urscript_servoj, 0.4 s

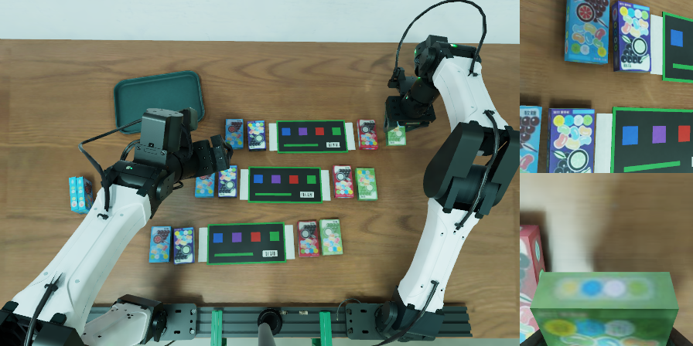R joints -9 140 122 -75 0 -10, 454 -323 47, -6 2 -100, 1 -100 -2, 46. L joints -14 80 50 -25 16 -26, 337 131 147, 51 -37 -78, 3 -89 45, 89. Camera 65 32 799, 33 -1 -94, 0 -100 1
servoj([-0.1529, 2.4463, 2.1211, -1.3086, -0.0065, -0.1770]) # right
rq_move(125) # right
servoj([-0.2396, 1.3885, 0.8750, -0.4318, 0.2750, -0.4548]) # left
rq_move(3) # left

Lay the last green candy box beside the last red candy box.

servoj([-0.1398, 2.5003, 2.1053, -1.2683, 0.0150, -0.1622]) # right
rq_move(130) # right
rq_move(0) # left
